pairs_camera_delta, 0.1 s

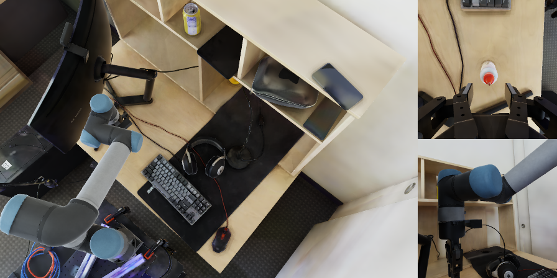R -402 -42 1540, 0 32 95, -71 67 -23, 46. Camera 1644, 0 -32 -95

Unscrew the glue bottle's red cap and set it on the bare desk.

position x=-3 y=+8 z=+36 rotation rx=-0.2 ry=+0.0 rz=+0.0
